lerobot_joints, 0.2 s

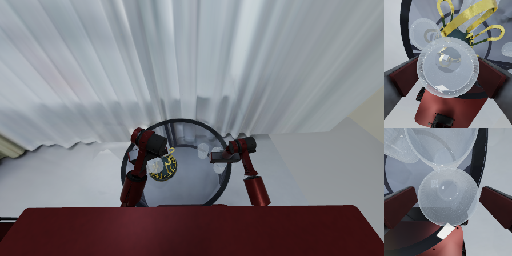R joints 120 -98 -101 -82 -5 98 12, 494 -182 97, 26 0 -97, 0 -100 0, 92. L joints -97 -118 134 -116 37 130 -44, 437 203 239, 23 9 -97, 39 -92 1, 71. Torso joints 399. Base. Head 0 48. Camera 94 -2 858, 67 0 -74, -1 -100 -1
{"right_j1.pos": 120.0, "right_j2.pos": -97.7, "right_j3.pos": -101.1, "right_j4.pos": -81.7, "right_j5.pos": -4.6, "right_j6.pos": 97.8, "right_j7.pos": 12.2, "right_grip.pos": 100, "left_j1.pos": -96.8, "left_j2.pos": -118.1, "left_j3.pos": 134.5, "left_j4.pos": -116.4, "left_j5.pos": 37.4, "left_j6.pos": 129.6, "left_j7.pos": -44.5, "left_grip.pos": 77, "t1.pos": 398.8, "forward.pos": 0.0, "left.pos": 0.0, "turn_left.pos": 0.0, "pan.pos": 0.0, "tilt.pos": 48.0}

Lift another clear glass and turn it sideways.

{"right_j1.pos": 119.3, "right_j2.pos": -97.4, "right_j3.pos": -101.3, "right_j4.pos": -80.1, "right_j5.pos": -4.4, "right_j6.pos": 95.6, "right_j7.pos": 12.4, "right_grip.pos": 100, "left_j1.pos": -95.0, "left_j2.pos": -117.3, "left_j3.pos": 132.5, "left_j4.pos": -115.7, "left_j5.pos": 35.3, "left_j6.pos": 126.3, "left_j7.pos": -44.6, "left_grip.pos": 59, "t1.pos": 398.8, "forward.pos": 0.0, "left.pos": 0.0, "turn_left.pos": 0.0, "pan.pos": 0.0, "tilt.pos": 47.9}
